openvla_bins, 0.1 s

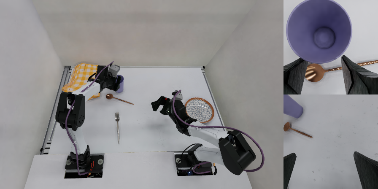R 108 61 961, -37 -52 77, 82 22 54, 96. L -183 -65 1068, 35 -17 92, 88 40 -26, 57. Camera 950, 2 -57 -82

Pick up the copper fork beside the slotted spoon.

128 128 128 128 128 128 254 128 137 123 122 120 123 138
